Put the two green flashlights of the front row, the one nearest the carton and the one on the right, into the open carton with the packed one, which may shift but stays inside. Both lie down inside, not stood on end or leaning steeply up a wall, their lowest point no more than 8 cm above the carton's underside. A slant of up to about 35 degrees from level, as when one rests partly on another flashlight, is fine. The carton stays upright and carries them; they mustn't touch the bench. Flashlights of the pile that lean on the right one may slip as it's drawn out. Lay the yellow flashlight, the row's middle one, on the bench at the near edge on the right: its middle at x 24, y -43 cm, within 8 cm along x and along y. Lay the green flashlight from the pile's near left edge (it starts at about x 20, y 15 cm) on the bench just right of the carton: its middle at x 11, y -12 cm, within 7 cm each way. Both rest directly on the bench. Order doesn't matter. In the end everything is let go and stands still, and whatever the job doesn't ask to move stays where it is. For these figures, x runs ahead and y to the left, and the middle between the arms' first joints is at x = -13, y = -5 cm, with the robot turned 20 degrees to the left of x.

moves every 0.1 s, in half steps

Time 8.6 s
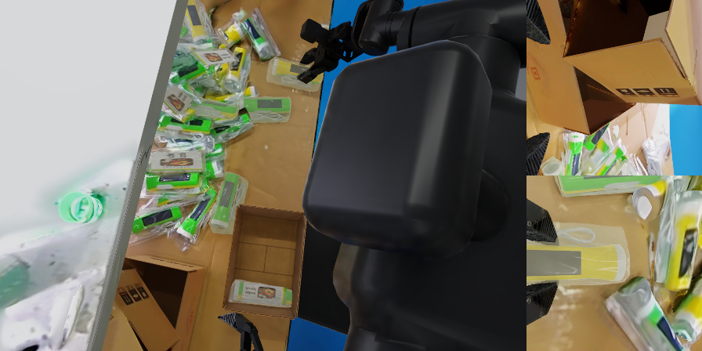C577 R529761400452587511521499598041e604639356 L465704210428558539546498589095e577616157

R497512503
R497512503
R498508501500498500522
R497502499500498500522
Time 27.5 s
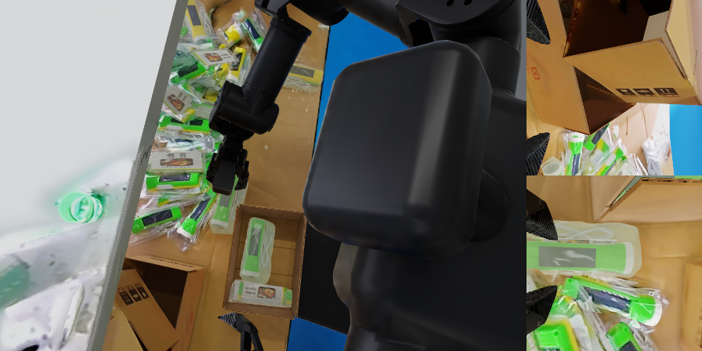C577 R471752300482594470403488522056e525633365 L465704210428558539546497589095e577616157

R506504498
R506502498
R506502498
R506504498
R506502498
hold
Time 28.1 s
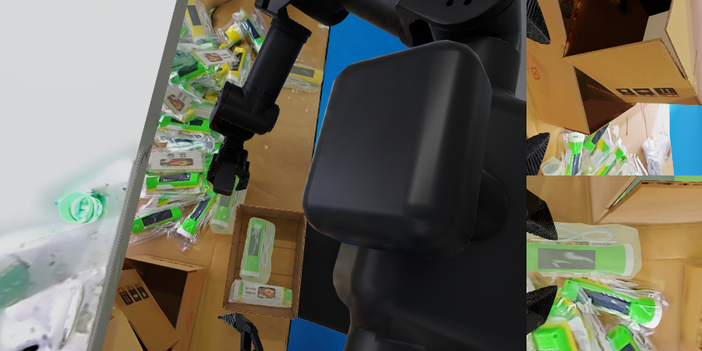C577 R472752299482594469403489521056e525633365 L465704210428558539546497589095e577616157

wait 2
R501518497503502503500
R501532497506502504500
R505536496506502504500
R502530499506502504500
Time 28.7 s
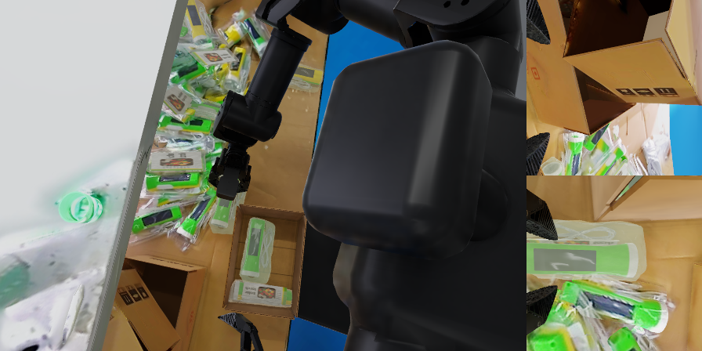C577 R472758299479594473404485522056e525636362 L465704210428558539546497589095e577616157

R502524499505502502500
R499518498505502502500
R499516498
R499516498503500503500
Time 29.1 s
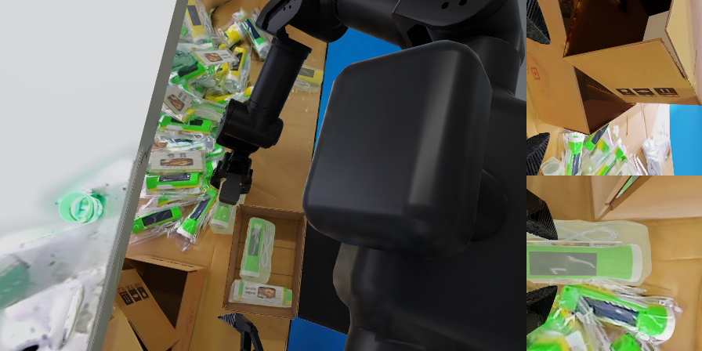C577 R472761299477594476404483523056e525639359 L465704210428558539546497589095e577616157

R499516503504502505500
R502516499
R502510499503500501470
R498502501503500501470
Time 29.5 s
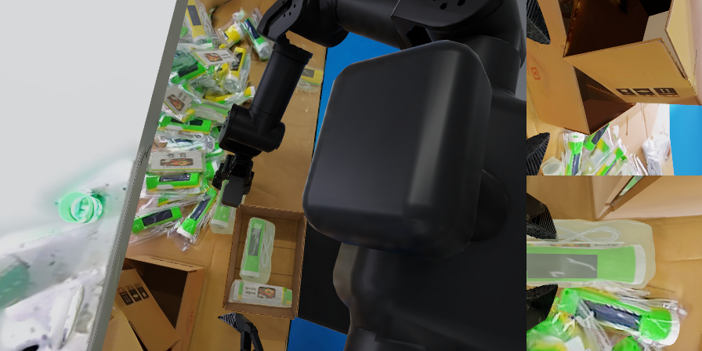C577 R473764299476594478405481523046e525640358 L465704210428558539546497589095e577616157

R498500501500500500477
R498500501500500500487
R498500501500500500488
R498500501500500500488
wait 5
R510486499500516500490
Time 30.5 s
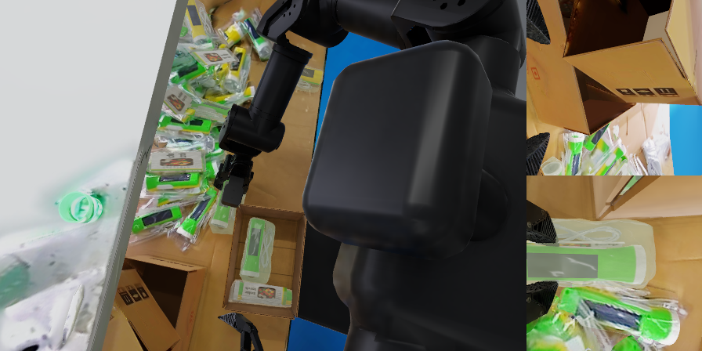C577 R473763299475595479405481525039e526640358 L465704210428558539546497589095e577616157

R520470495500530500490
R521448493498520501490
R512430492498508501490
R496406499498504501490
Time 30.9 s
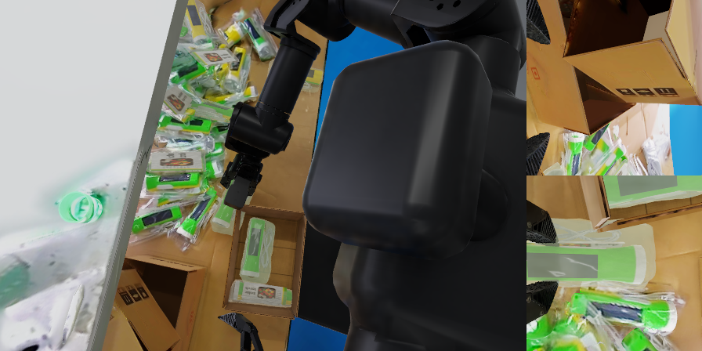C577 R478753298475595482408482536039e529639362 L465704210428558539546497589095e577616157

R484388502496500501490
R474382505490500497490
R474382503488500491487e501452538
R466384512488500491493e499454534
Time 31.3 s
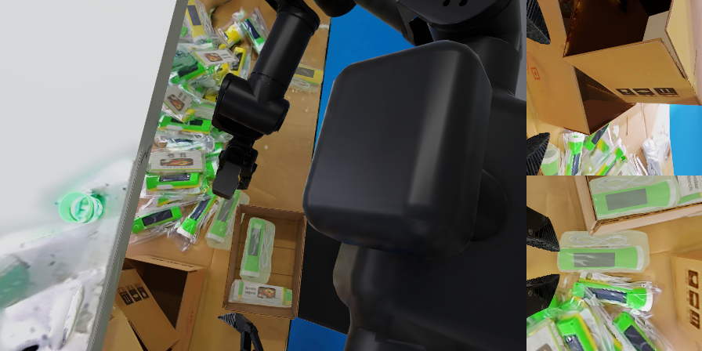C577 R477731297481595475407491536029e529630370 L465704210428558539546497589095e577616157

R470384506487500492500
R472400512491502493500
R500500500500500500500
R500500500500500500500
